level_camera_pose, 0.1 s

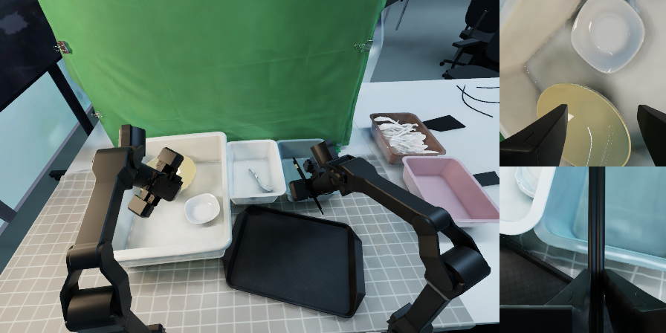R 195 637 497, -14 87 48, 96 1 26, 7. L -243 553 447, 17 88 45, -48 47 -74, 45. Camera 794, -1 72 69, 100 1 0
R549659374486587548596501526007 L439638362517588545452547426045

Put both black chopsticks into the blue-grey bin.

R554660391483585549594500533000 L439638362517588545452547426046
